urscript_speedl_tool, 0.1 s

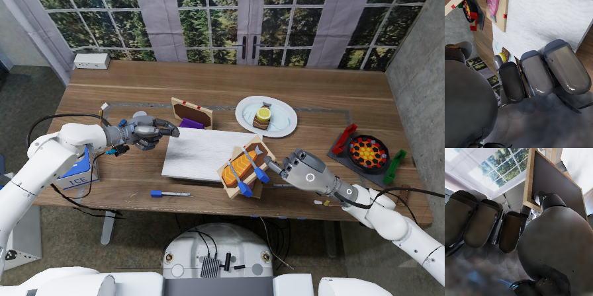R 140 699 365, -54 44 72, 48 86 -17, 8, tips -49 -152 232, -50 -168 231, -25 -143 134, -4 -144 128, 9 -151 122. L -133 740 474, 90 32 -29, -8 78 62, 34, tips -84 137 223, -81 178 223, -40 140 131, -21 144 128, -4 149 121. Camera 986, 1 86 50, 100 -1 0

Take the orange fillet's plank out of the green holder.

speedl(in_tool([-0.106, -0.111, 0.046, 0.12, -0.46, -0.21]), a=5) # right
rq_move(255) # right
set_thumb([0.000, 0.000, 0.000]) # right
set_index([0.000, 0.000, 0.000]) # right
set_middle([0.000, 0.000, 0.000]) # right
set_ring([0.000, 0.000, 0.000]) # right
set_little([0.000, 0.000, 0.000]) # right
speedl(in_tool([0.070, -0.069, -0.032, 0.37, -0.30, -0.07]), a=5) # left
rq_move(158) # left
set_thumb([0.000, 0.000, 0.000]) # left
set_index([0.000, 0.000, 0.000]) # left
set_middle([0.000, 0.000, 0.000]) # left
set_ring([0.000, 0.000, 0.000]) # left
set_little([0.000, 0.000, 0.000]) # left
